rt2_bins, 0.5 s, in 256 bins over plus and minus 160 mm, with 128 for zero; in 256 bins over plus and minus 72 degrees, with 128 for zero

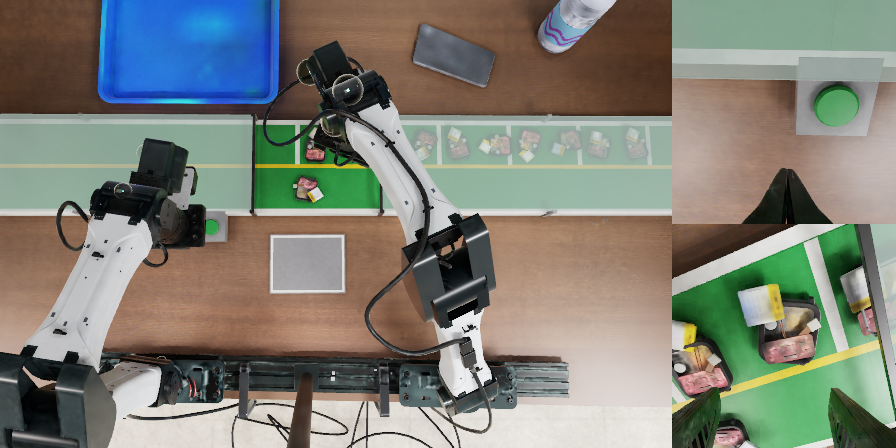R 403 -51 89, 2 0 -100, -36 -93 -1, 51. L 249 218 91, -3 0 -100, 2 -100 0, 0. Camera 157 -17 998, 12 -2 -99, 2 -100 2

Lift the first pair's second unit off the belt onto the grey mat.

0 128 128 128 128 128 128 116 128 128 128 128 128 128 255
